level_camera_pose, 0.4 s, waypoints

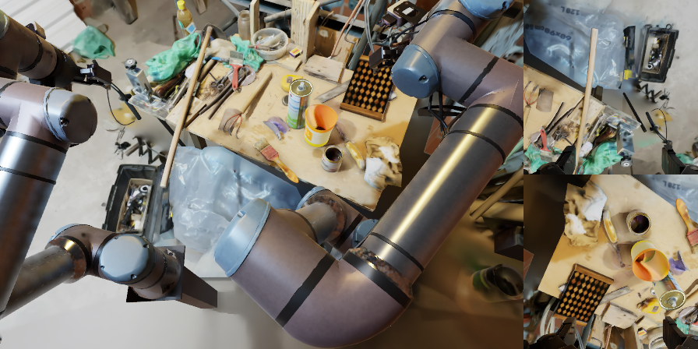R 310 534 572, -3 88 47, -100 0 -5, 88. L -429 536 528, -3 88 47, -100 -1 -6, 88. Camera 962, -2 89 46, 100 2 0
R577634393497588547400500495088 L393634382497588547400499494088

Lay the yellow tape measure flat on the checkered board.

R579636406494591540403504477088
